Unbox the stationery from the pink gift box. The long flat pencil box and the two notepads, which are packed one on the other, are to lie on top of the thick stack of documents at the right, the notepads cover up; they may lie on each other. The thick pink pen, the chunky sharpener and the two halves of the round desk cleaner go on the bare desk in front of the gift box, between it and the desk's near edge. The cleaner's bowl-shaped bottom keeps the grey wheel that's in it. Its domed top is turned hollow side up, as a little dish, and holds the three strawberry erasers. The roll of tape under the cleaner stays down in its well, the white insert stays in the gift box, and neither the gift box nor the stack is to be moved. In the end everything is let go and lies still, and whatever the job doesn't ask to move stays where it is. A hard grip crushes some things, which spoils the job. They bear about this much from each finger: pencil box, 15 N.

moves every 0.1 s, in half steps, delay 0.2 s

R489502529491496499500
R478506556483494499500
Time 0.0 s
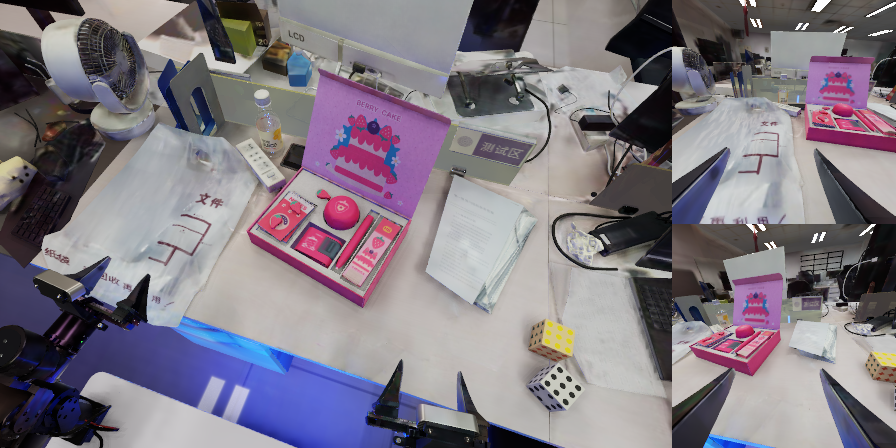C558 R533647272518506598598508481088 L402647314537505593593500463088

R475492570484494497500
R486478547
R487482549497498497500
R480490561489496499500
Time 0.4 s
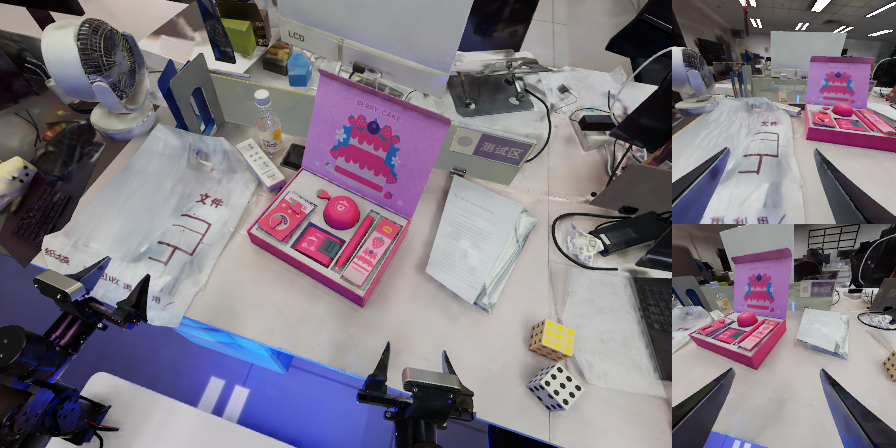C558 R529650281513520597599506485088 L402647314537505593593500463088

R474492574485494499500
R484488547493496498500
R484492547491496499500
R478496560487494498500
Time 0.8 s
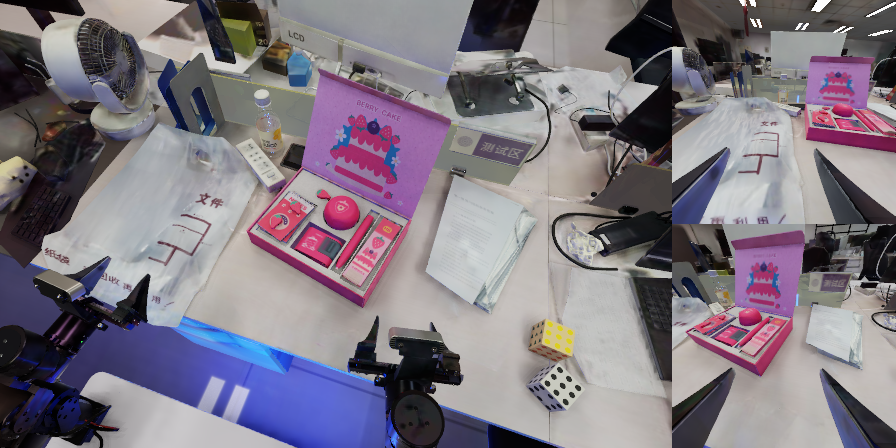C558 R525650291510529595599503489088 L402647314537505593593500463088

R471500571480492498500
R481502544487496498500
R481504544487496498500
R477504558483494499500
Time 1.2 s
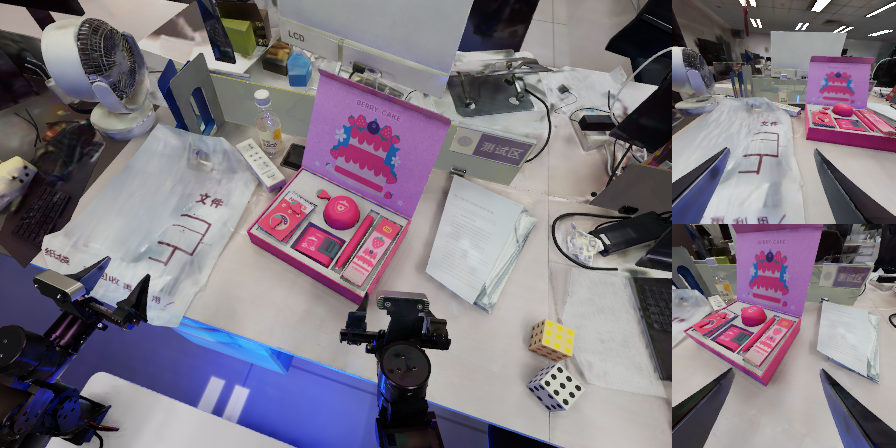C558 R521650302507537592600502492088 L402647314537505593593500463088

R473502570480492498500
R480502542485494501500
R480506542485494499500
R475506557481494500500
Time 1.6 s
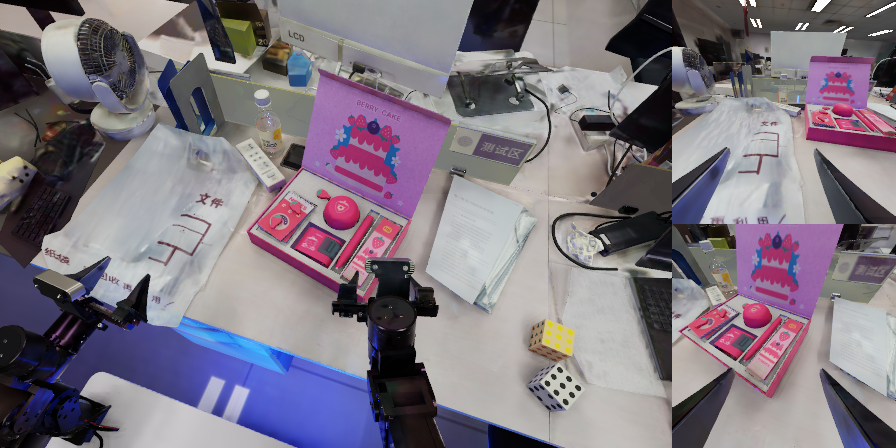C558 R517651313504547588600500496088 L402647314537505593593500463088

R468506570478492499500
R478506541485494499500
R479506539485494499500
R474504555481492500500
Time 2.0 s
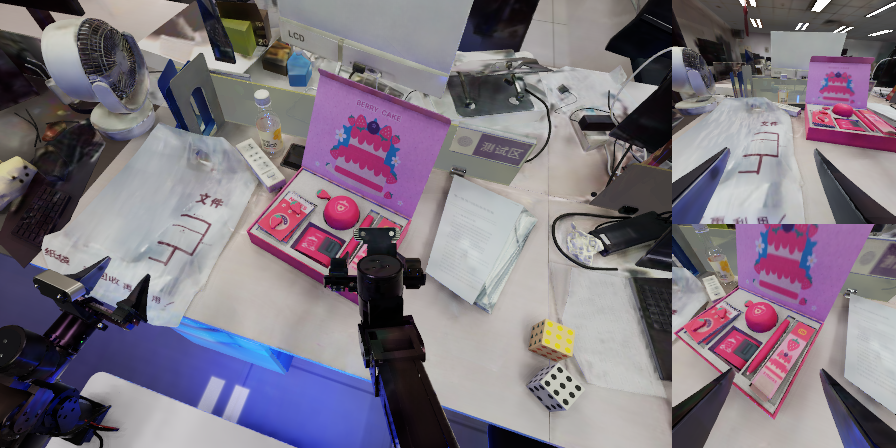C558 R513652324501557582600500499088 L402647314537505593593500463088

R468506568478490499500
R477508539485492499500
R478510537482492497500
R477508552478492499500
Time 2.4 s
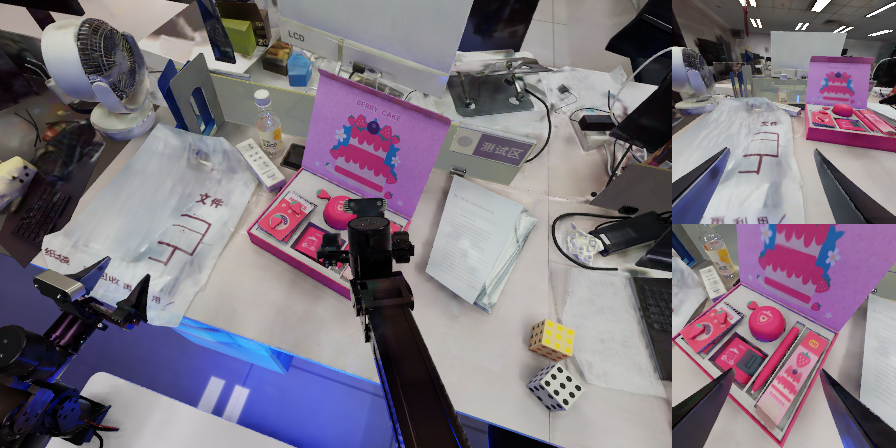C558 R509654335497565576600500504088 L402647314537505593593500463088

R473510558477490499500
R480512534480492498500
R485516524485494499500
R487516523489496497500
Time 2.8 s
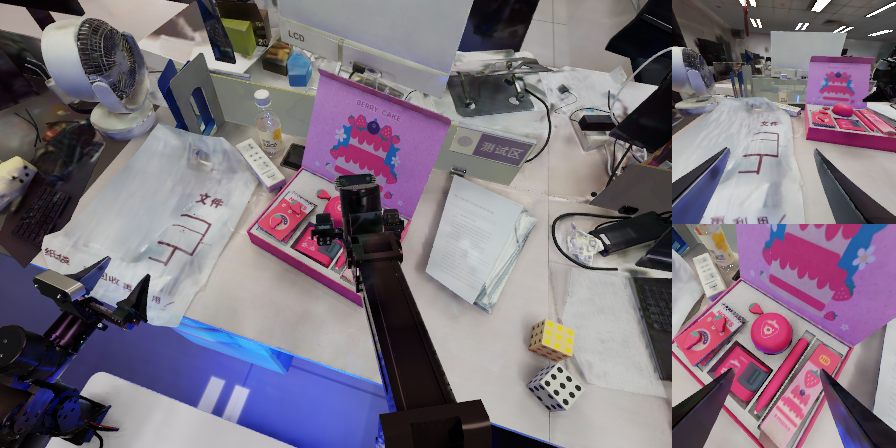C558 R505655345495574567600500508088 L402647314537505593593500463088

R489518523489496499500
R490514516489496499500
R492508513492496501500
R493506511494496500500
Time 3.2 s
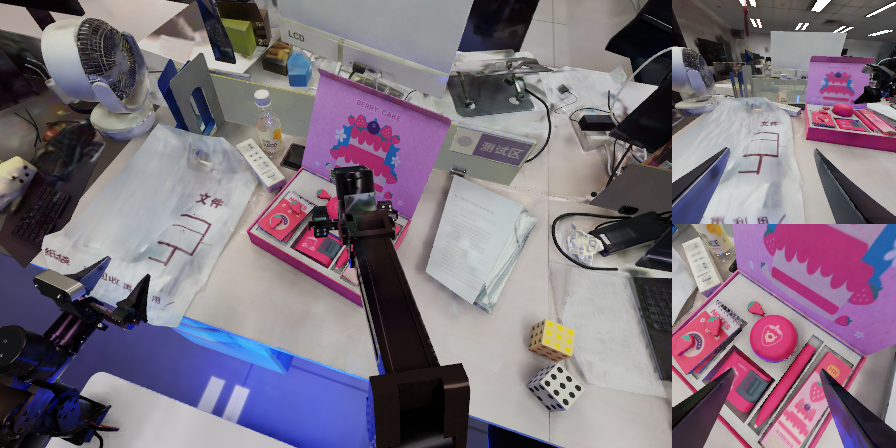C558 R503659350494579562600500510088 L402647314537505593593500463088

R495506510496496499500
R495506510496496499500
R495506510
R496504508496498499500
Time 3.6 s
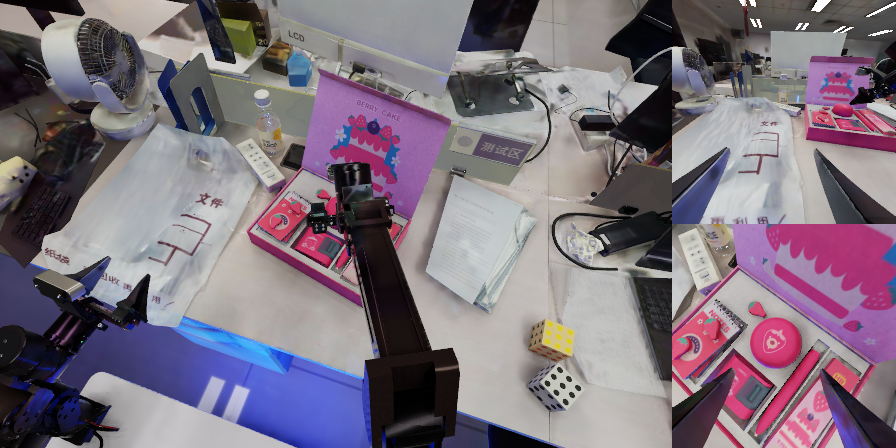C558 R502661353493581559599500512088 L402647314537505593593500463088

R497500503
hold
R499496498
R497496499
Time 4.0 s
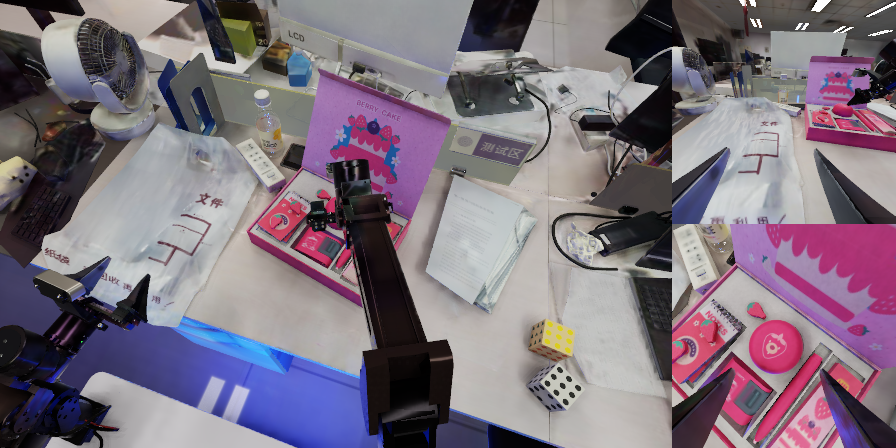C558 R502662354493582557599500513088 L402647314537505593593500463088

R497496499
hold
hold
hold
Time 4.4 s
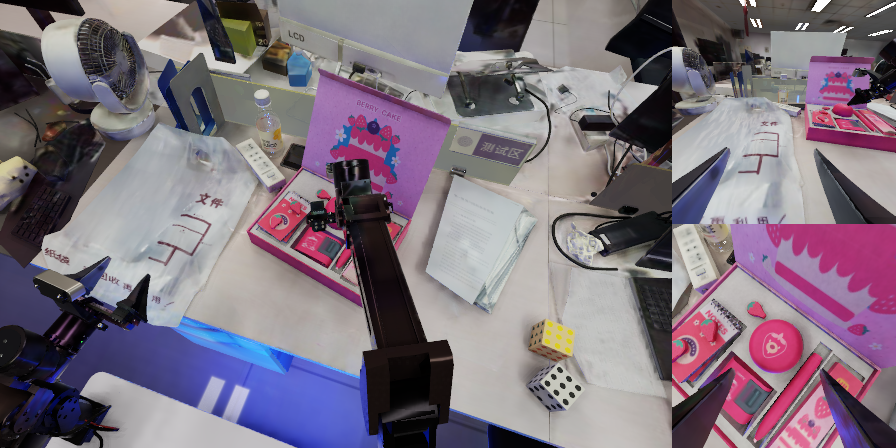C558 R502662354493582557599500513088 L402647314537505593593500463088

R496514514
R494526527
R493534530
R493530523
R494520521
R496514518
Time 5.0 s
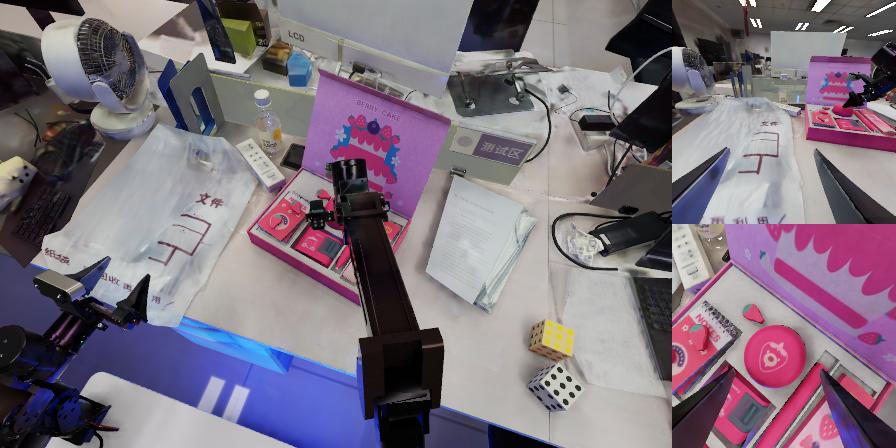C558 R501667358493583556599500513088 L402647314537505593593500463088

R497508511
R499508509
R497508511
R498512513
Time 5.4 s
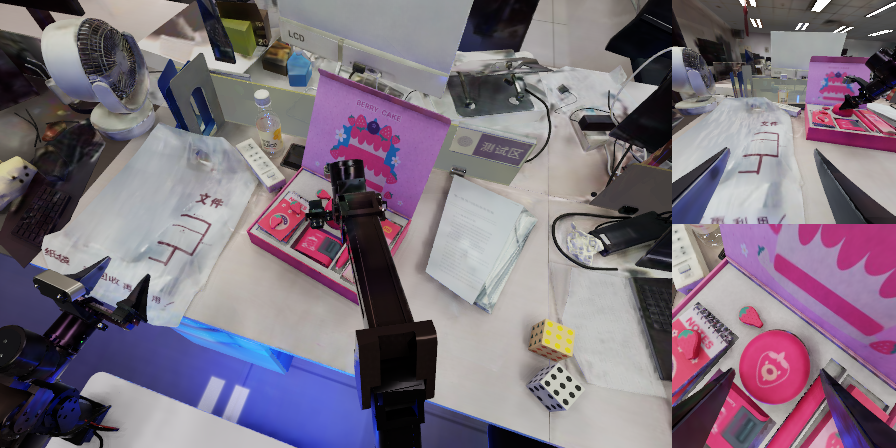C558 R500670360492583556599500513088 L402647314537505593593500463088

R498514513
R497510511
R501506508
R499500504
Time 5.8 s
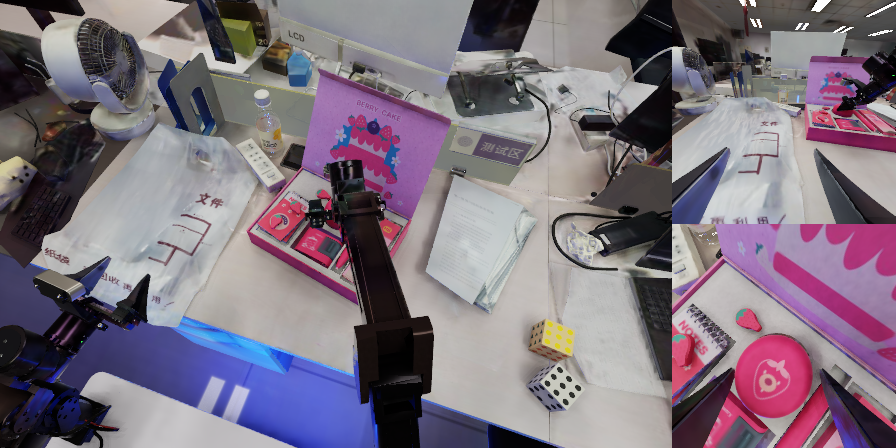C558 R500672362492583556599500513088 L402647314537505593593500463088

R499498504
hold
hold
hold
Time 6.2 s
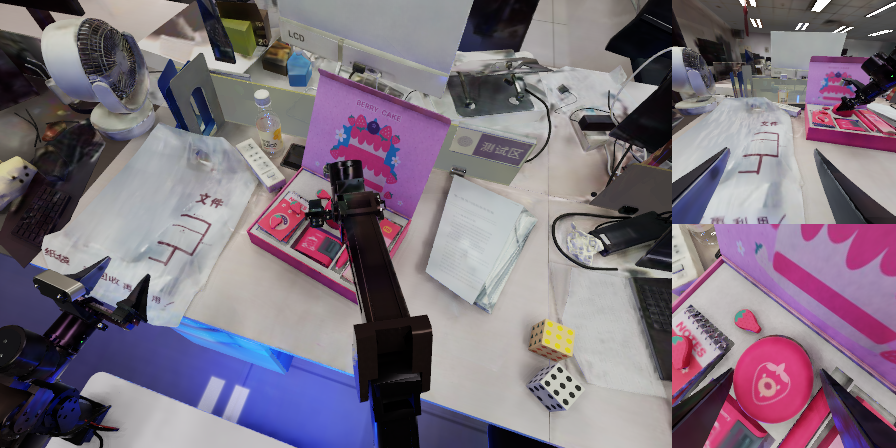C558 R500672362492582556599500513088 L402647314537505593593500463088

hold
R500500500502500499482
R500502500502500499482
R499500498500500500488
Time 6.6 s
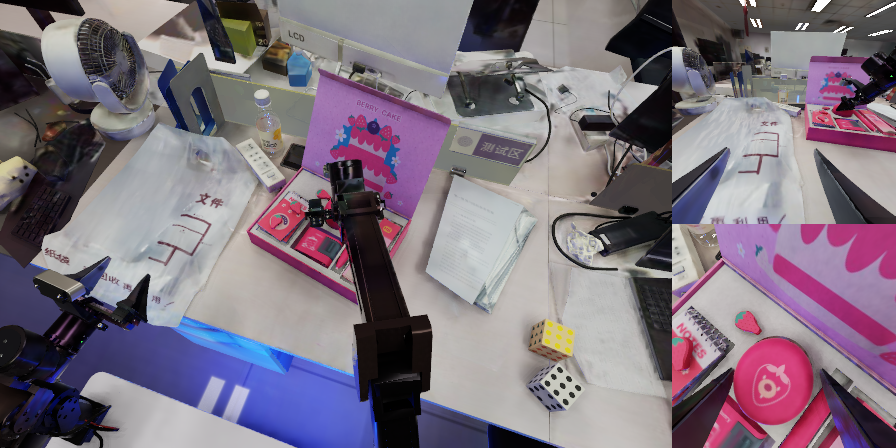C558 R500672363492582557599500513085 L402647314537505593593500463088

R499500498500500500489
R501502497500500500489
R501502497
hold
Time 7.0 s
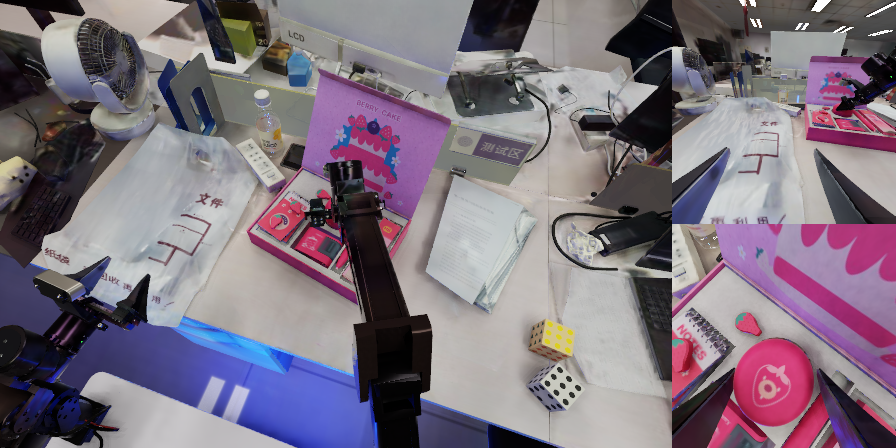C558 R500672363492581557599500513082 L402647314537505593593500463088

hold
hold
R497472491499500503490 L516496503491504492460
R495442485499500504490 L532492506481506487460
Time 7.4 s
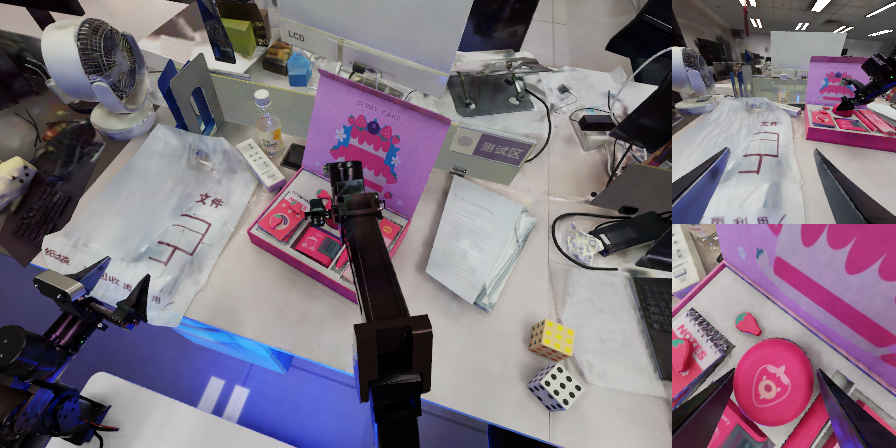C558 R500672363492581558599500513082 L402647314537505593593500463088

R495430485502500506490 L532482506482506485460
R490434489511500520490 L535476510481504481473
R489454485513500534490 L544478511475506477485
R488464483516500543490 L550476511472508473495
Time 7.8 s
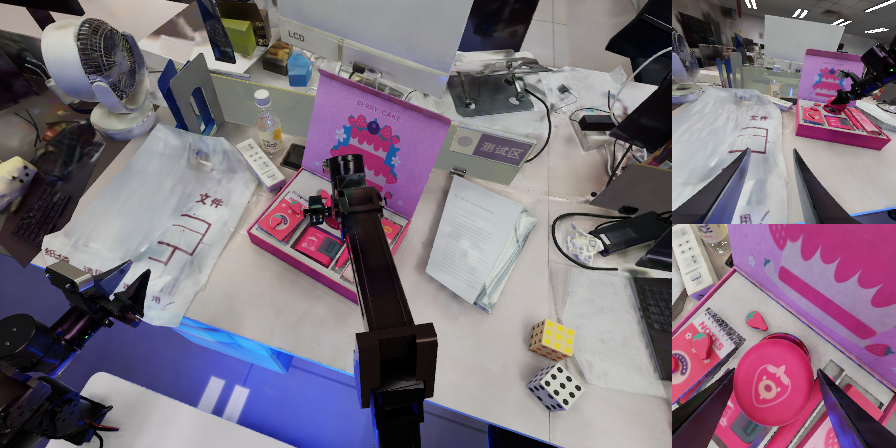C558 R499665360490582557599503514082 L408647315542514589590490459038

R486460484519500544490 L550476511472508473500
R482456483521502544490 L550478511470508474500
R477456482521500546490 L552478510470510474500
R479458482521500546490 L554480510468510473500
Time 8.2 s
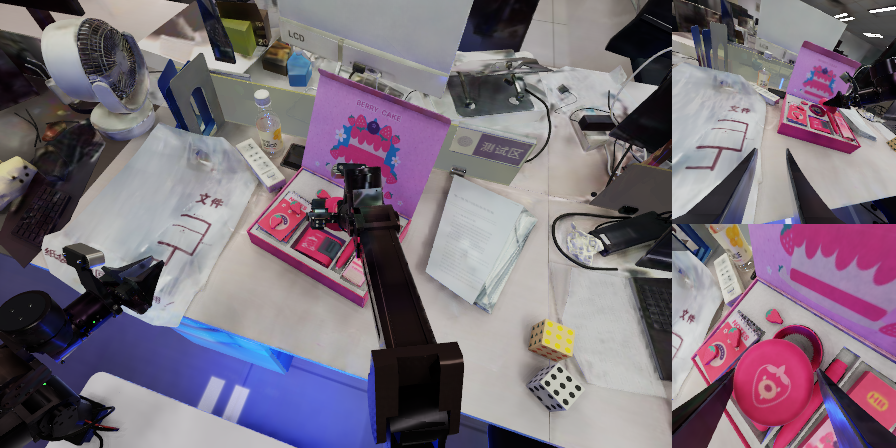C558 R497661354472574561596525514082 L417644317549524583586470458028

R483456480521500546490 L555482507467510475500
R483454480521500544490 L555482507468510475500
R483454480521500544490 L555482507468512475500
R482454478521500546490 L557482506467512475500
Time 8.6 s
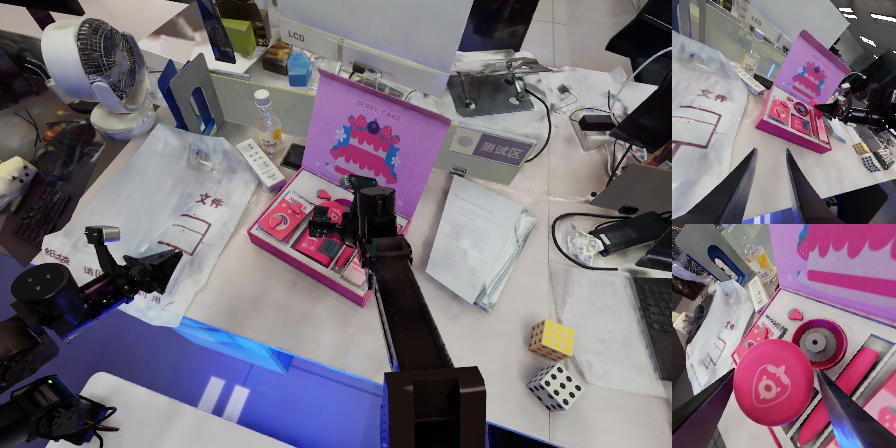C558 R494658348454559567586549516082 L427641319558533575577449462028

R482454478520500546490 L557480506467512475500
R484452478520500546490 L554482505467512475500
R484452476521500544490 L554482505468512475500
R485454473521500544490 L554480505468512475500
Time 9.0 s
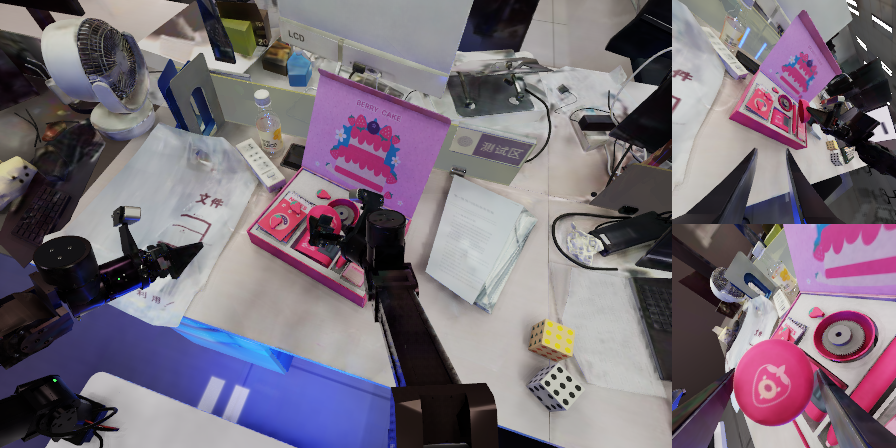C558 R490654342442539572570569520082 L437639321568538563566431470028

R485452473521500544490 L557478506468512475500
R485452473521500546490 L557476506468512473500
R484452472521500546490 L557476506468512473500
R484454470521498544490 L556474504468512475500
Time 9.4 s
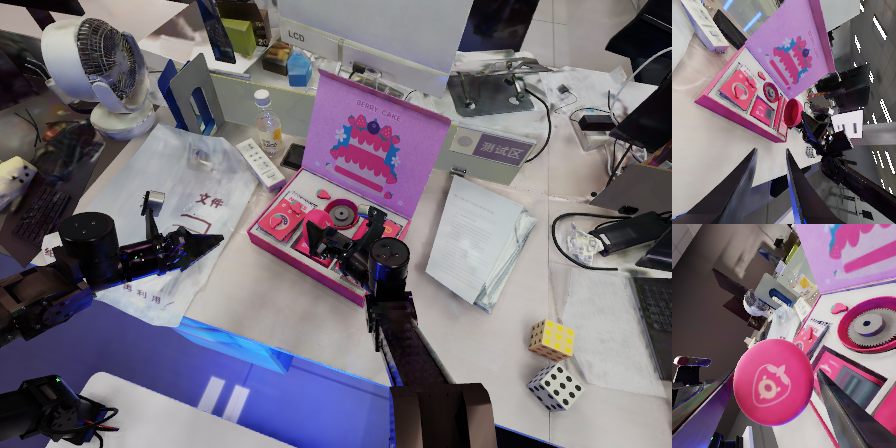C558 R488649336436516575550583525082 L447637323577539550553417483028

R485460469519498544490 L556472504468512475500
R487460468519500544490 L555474507468512475500
R489460468519502544490 L555474507468512473500
R496468482514502529490 L552474504471510476500
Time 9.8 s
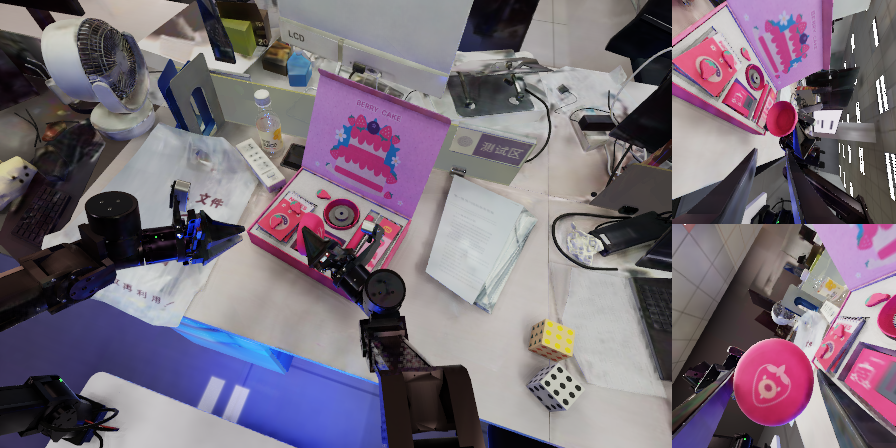C558 R484644330434492575527591533082 L458634325586536536540408498028

R504476492511502515490 L545474502476510478500
R507486502506502506490 L537478503481508481500
R505492503 L522484501487506487500
R505494503 L517484501491504491500
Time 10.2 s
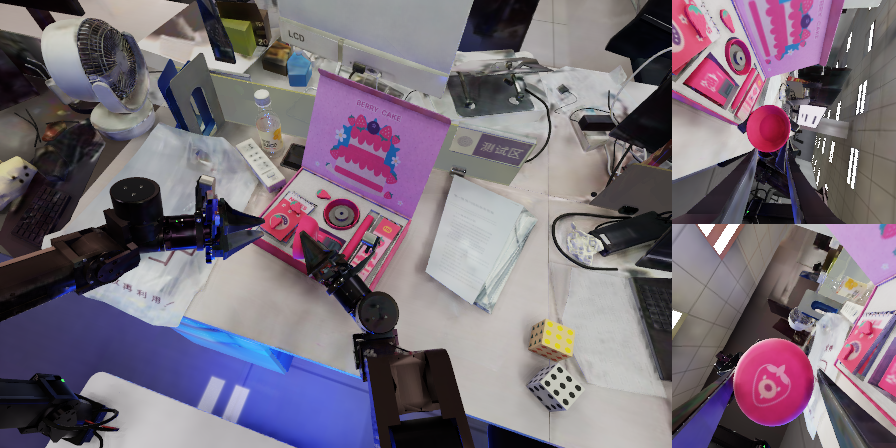C558 R483640327436478574513591538082 L467632326592530526528405514028

R505492503 L518482503492504490500
R505494503 L520484502492504490500
R503496501 L517484501492504490500
L516484499493506492500
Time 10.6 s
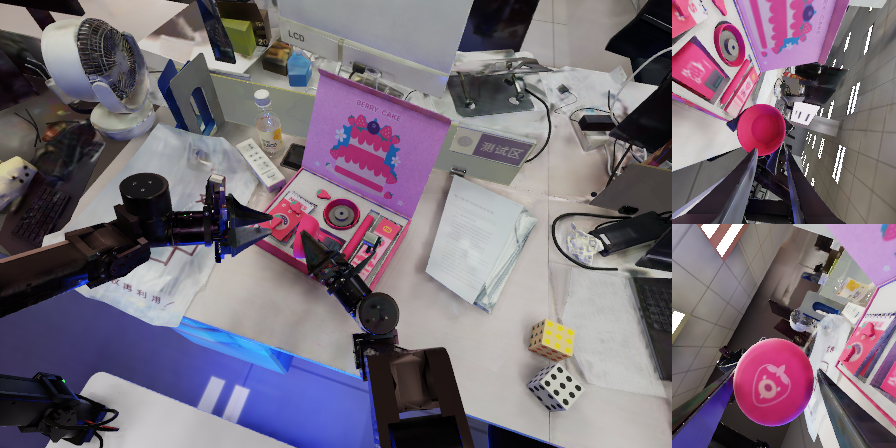C558 R483640327437476574512591539082 L470631327594527522523405521028

L517484501493506492500
L515486499493504492500
L508488499496502495500
L504488499
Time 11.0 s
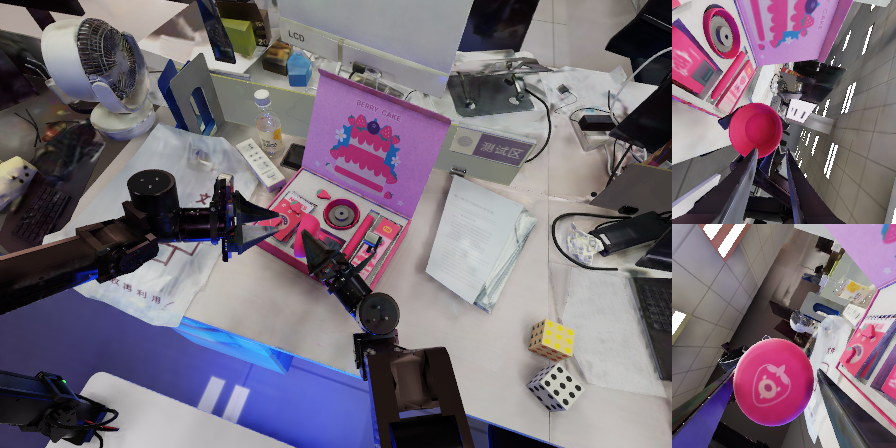C558 R483639327437476574512591540082 L473630327595525518519405526028

L501490497
L501492497
L501492497
L501492497
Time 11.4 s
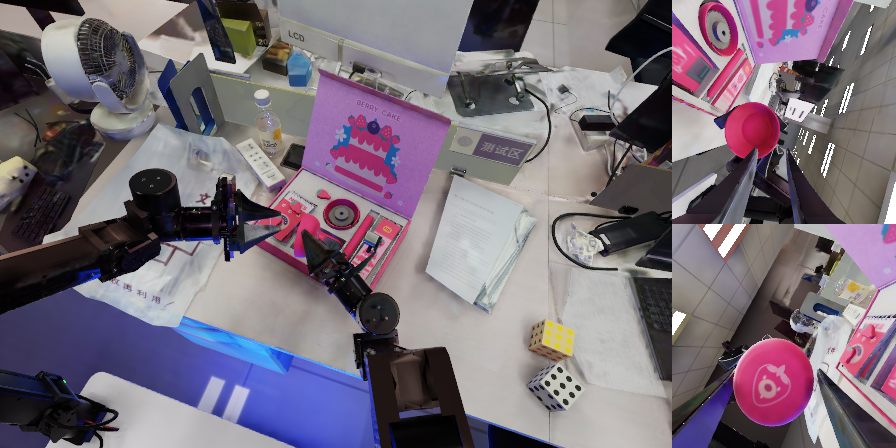C558 R483639327437476574512591540082 L473629327595524518518405527028

L501496497
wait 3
L518500504
L534502506
L536508507
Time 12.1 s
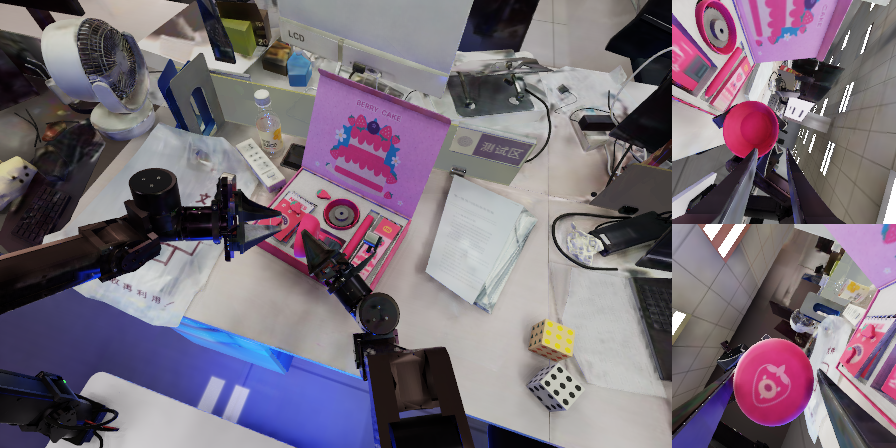C558 R483639327437476574512591540082 L474629327596523517518405526028

L528510510
L525506511
L522506510
L513506508
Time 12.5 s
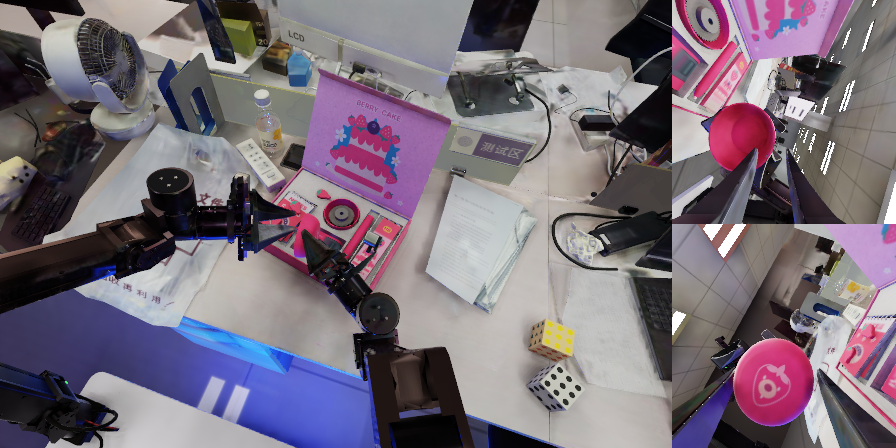C558 R483639327437476574512591540082 L480629327596523516518405526028

L511506507
L513504508
L517506507
L515506508
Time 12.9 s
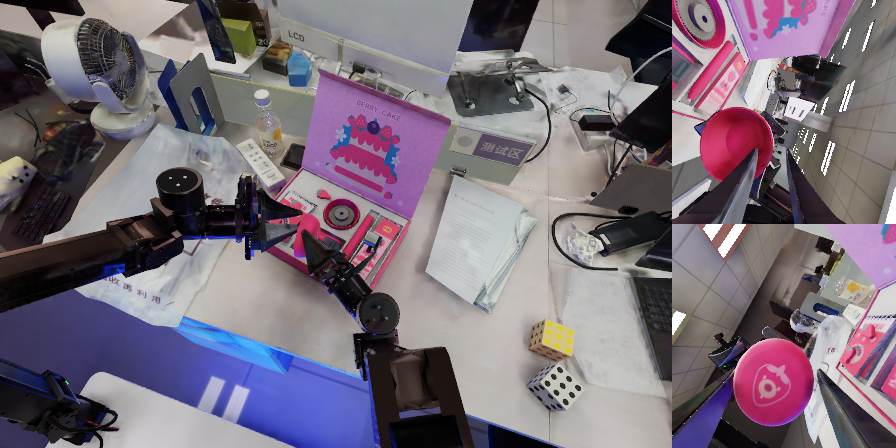C558 R483639327437476574512591540082 L483630328596523517518405526028

L511506507
L506504506
L502504506
L501504504
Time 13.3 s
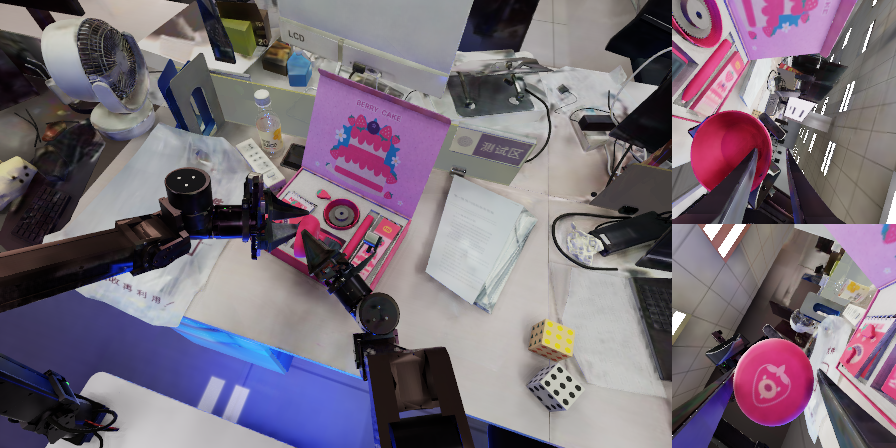C558 R483639327437476574512591540082 L485630328596523517518405526028

L501504504
L501504504
L499504504
hold
hold
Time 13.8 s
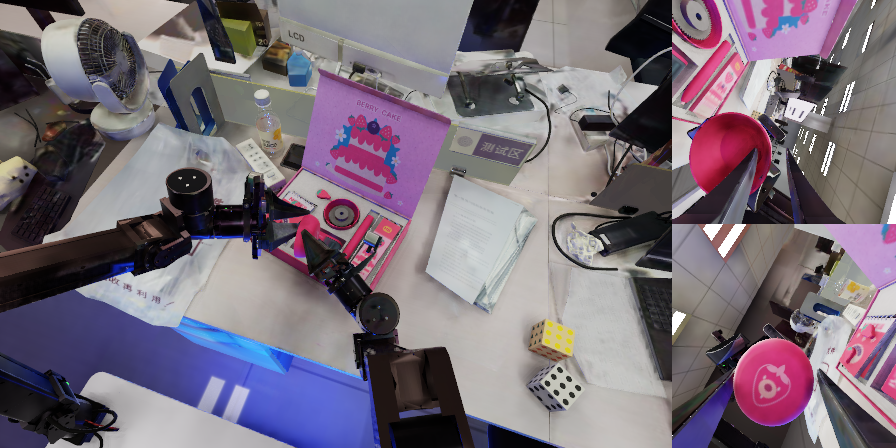C558 R483639327437476574512591540082 L486630329596523517518405526028

hold
L500500500500500500472
L500500500500500500472
L500500500500500500485
hold
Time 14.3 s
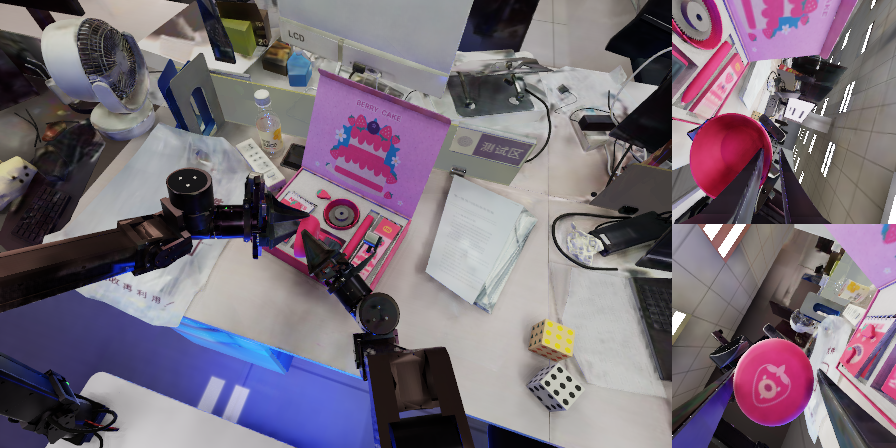C558 R483639327437476574512591540082 L486630329596523517518405526009

hold
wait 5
R500500500499502498514
R500500500499502498507
R500500500500500500505
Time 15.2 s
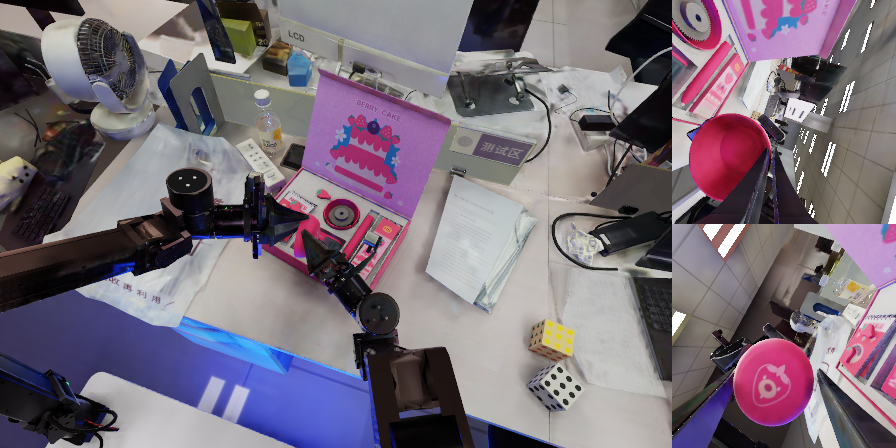C558 R483640327437476574512591540082 L486630329596523518518405526004

R498504501
R497504499
R499504498
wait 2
R521510480
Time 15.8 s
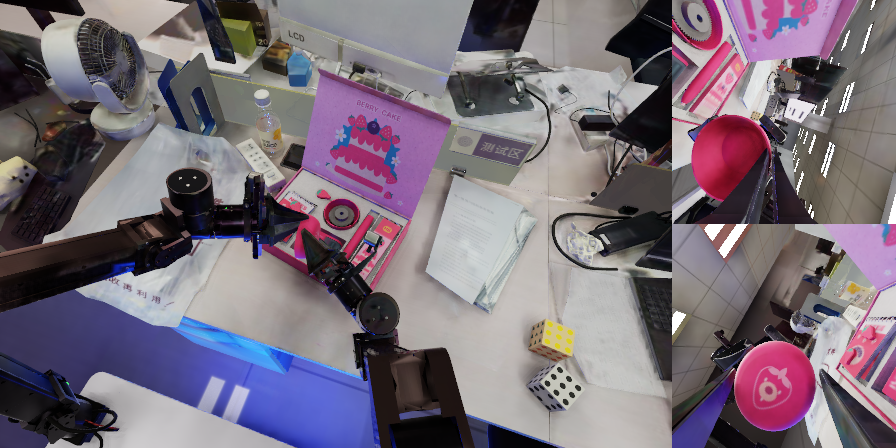C558 R483639327438475574512591540087 L486630329596523518518405526003

R541518459
R552518447
R536504463
R524500484497502491500
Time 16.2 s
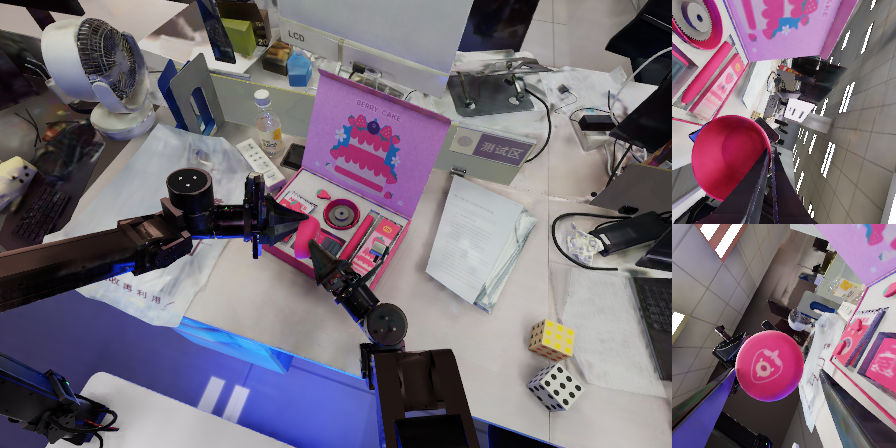C558 R488643322438478575512592538087 L486630329596523518518405526003

R524504496487508479500
R528512508477512470500 L487518500505500515497
R526520515472512467500 L473536501510500530497
R525528519468512466500 L463546502513498540497
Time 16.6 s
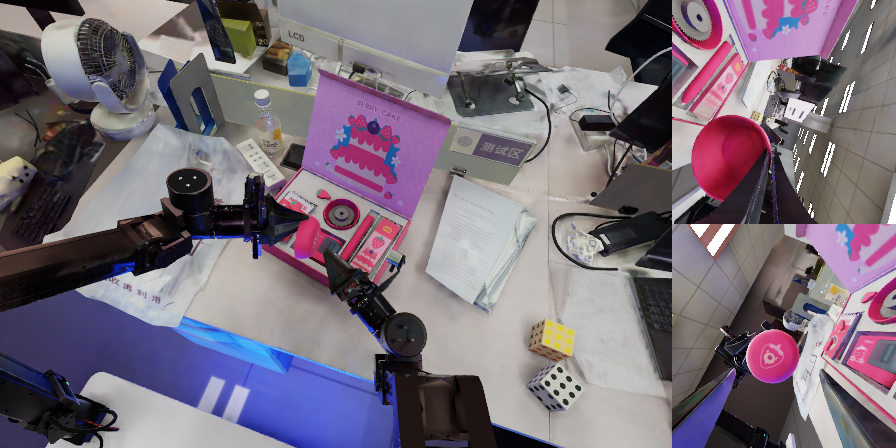C558 R494643319439486578520592533087 L485631329595524517519405526003

R528526522468514466500 L461544504516498541497
R530526522469516464500 L461544504516498543497
R532526521469514464500 L460546505517498545497
R532526519469514464500 L459546503517498545497
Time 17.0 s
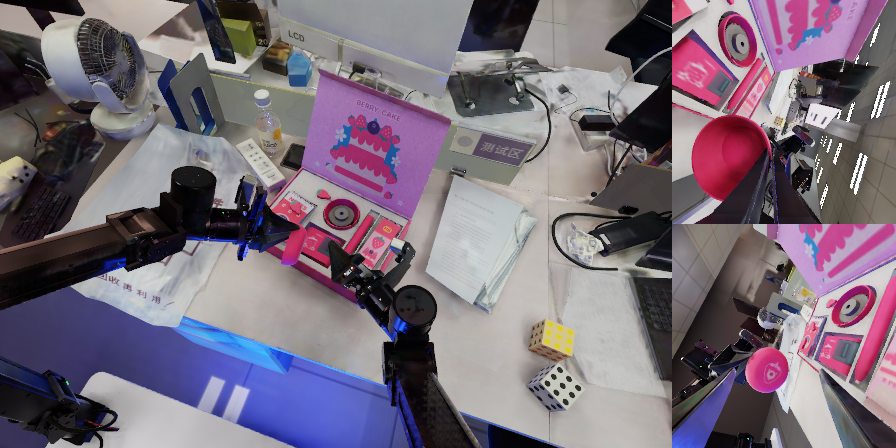C558 R498645323444512582540591514087 L480639329588545519541411520003

R531524517470514466500 L460544501516498543497
R530522515470514466500 L460544501514498544497
R528518516470512466500 L459542503514498544497
R528520514469512464500 L459544503514498544497
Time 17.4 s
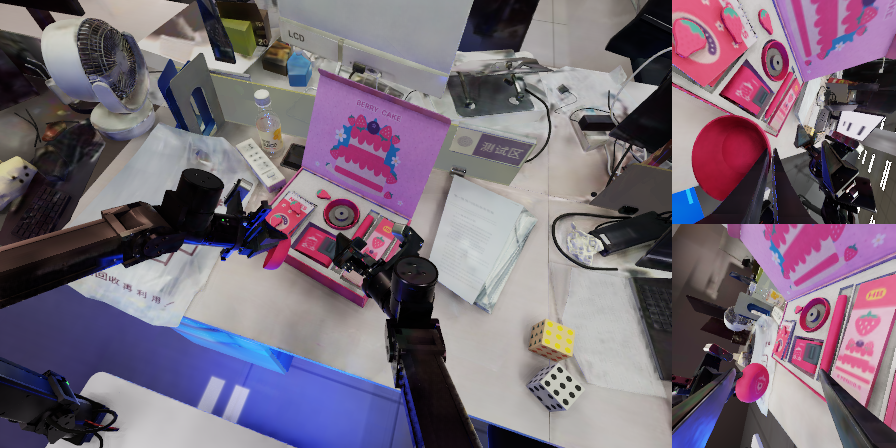C558 R504649327457538582558581494087 L473648328573565524564424512003

R527524512469512464500 L457550504515498546497
R526528508467512465500 L459550503515498546497
R526524508470512466500 L461548504515498546497
R525524506470512466500 L463544504515498546497
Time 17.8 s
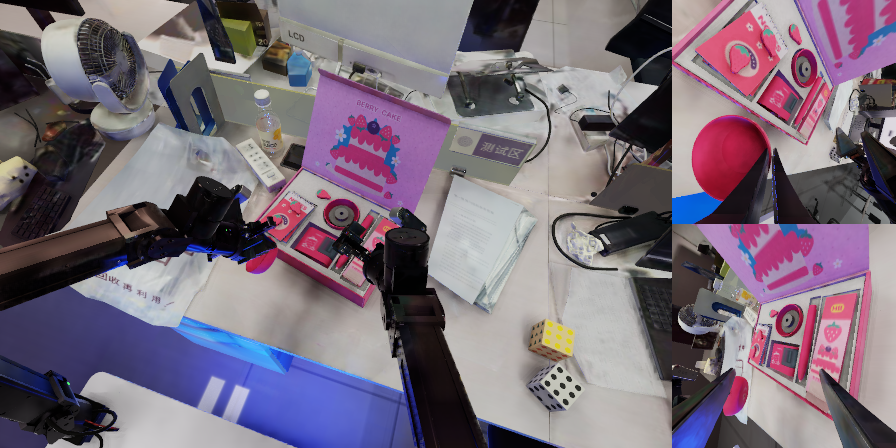C558 R509651330473559576573564476087 L466655328554579530582442505003

R525522504470512466500 L466544505515498546497
R522526503467512465471 L468548504515496546497
R522528503467514465471 L468556504515496546497
R523534499467514465483 L472558505515496546497
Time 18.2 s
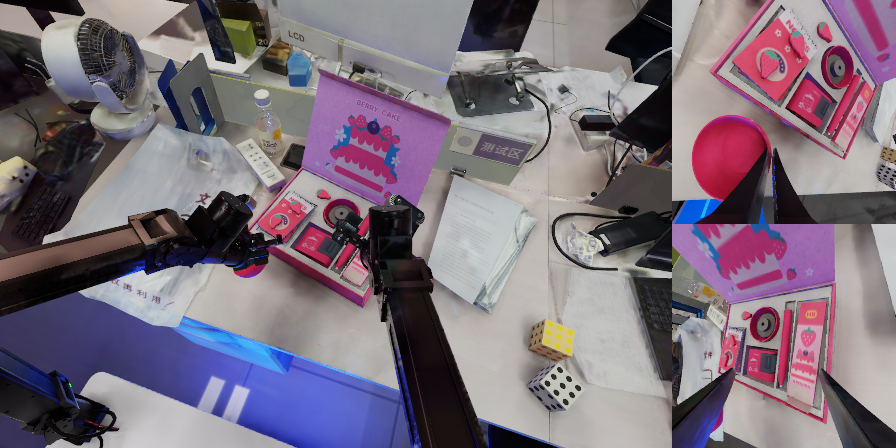C558 R513654333492576565581543461081 L461664328532587537594466500003

R522534497470514466500 L479554507516496547497
R519534494470514466500 L483550506518496547497
R514530491472512467500 L483542506516498543497
R509522489480510477500 L483526506512496530497
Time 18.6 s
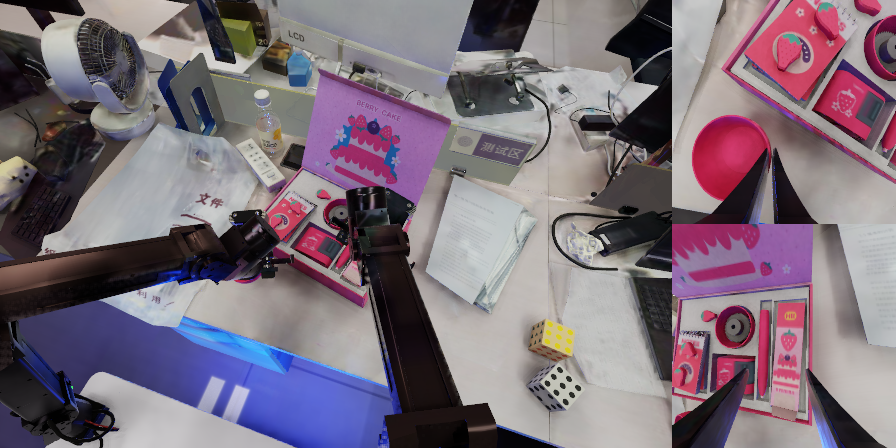C558 R515660335513586550584517449059 L459674328508589544600492498003

R509508489489506487500 L485520507508496516497
R508498493496504495500 L487518506505496509497
R507496496 L489520506504496505497
R507498496 L489512506504496505497
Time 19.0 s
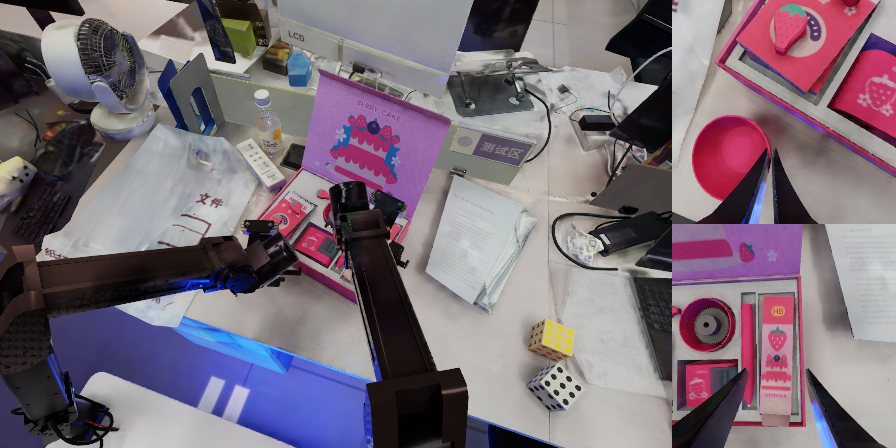C558 R516664334525588540584501445059 L458680328495587548600507498003

R507498496 L491510505506496504497
R505498496 L489512506506496504497
R505498496 L489514506504496505497
R504498499 L489516506504498505497
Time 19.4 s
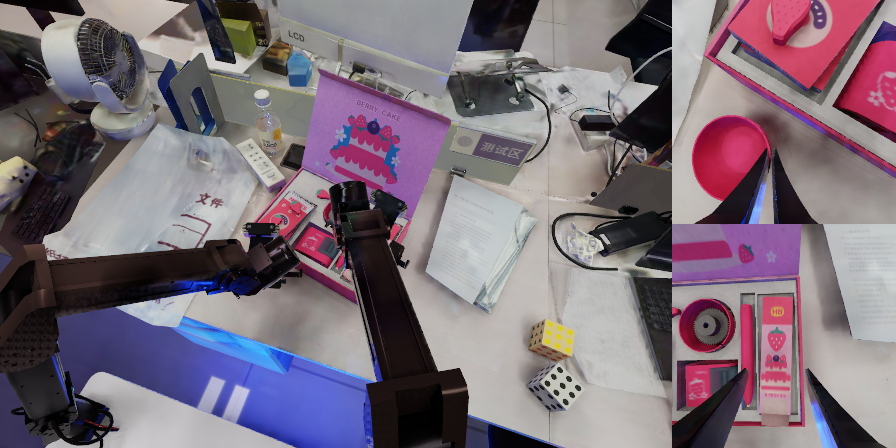C558 R516664334525588540583501445059 L458683328495587549600507498003

L489512504504498505497
L489506504503496503497
L490506501
L490506501
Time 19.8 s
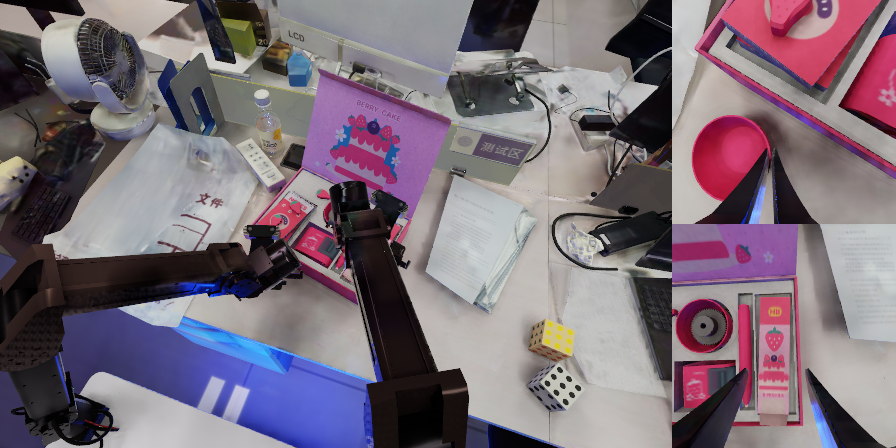C558 R517664334526588539583500444059 L458685329494587550600508498003

L490506501
L490506501
L492506501
L493504498
L495504497
L497504497
